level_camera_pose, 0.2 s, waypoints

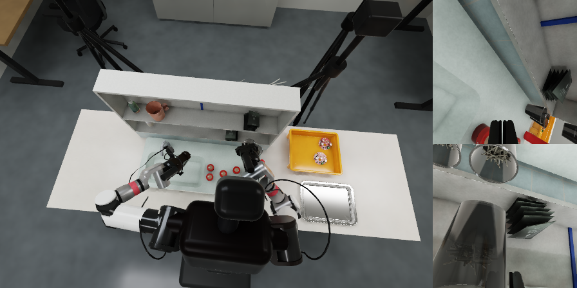R 172 1061 357, -9 64 76, -97 11 -20, 7. L -165 1133 316, 34 61 71, 48 -77 42, 0. Camera 1331, 1 95 32, 100 -1 0
R543765339491564576403511480007 L459783329534561571548423542000

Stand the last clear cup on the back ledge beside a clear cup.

R535766336472564571411511455000
